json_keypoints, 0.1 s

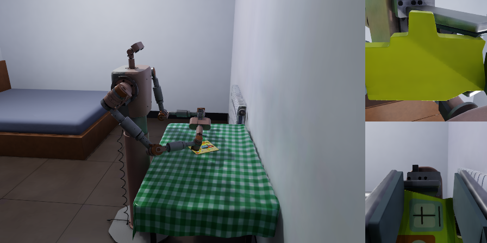R 453 131 223, 0 97 25, 100 0 -1, 28. L 449 145 190, 0 -94 33, 0 33 94, 63. Camera 513 -1776 863, -10 93 -34, 99 10 0
{"right": {"points": [452.5, 14.5, 193.8, 429.0, 130.9, 223.5, 476.6, 130.9, 223.0]}, "left": {"points": [449.1, 258.3, 150.9, 448.5, 158.5, 229.3, 448.8, 131.4, 151.3]}}

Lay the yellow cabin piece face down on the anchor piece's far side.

{"right": {"points": [452.5, 14.5, 193.8, 431.6, 130.9, 223.5, 474.0, 130.9, 223.0]}, "left": {"points": [449.1, 258.3, 150.9, 448.5, 157.6, 226.8, 448.8, 132.3, 153.7]}}
